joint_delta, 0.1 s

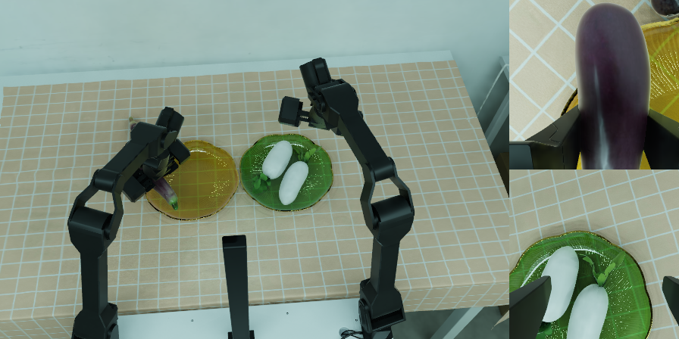R joints 14 105 102 -58 9 28, 442 -221 207, 48 -3 -88, -26 -96 -11, 74. L joints -22 116 91 -57 -15 -63, 401 189 78, 22 19 -96, 66 -75 0, 30. Camera -380 2 1250, 56 -5 -83, -9 -100 0

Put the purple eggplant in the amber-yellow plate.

R500500500500500500499 L456558588496506590488
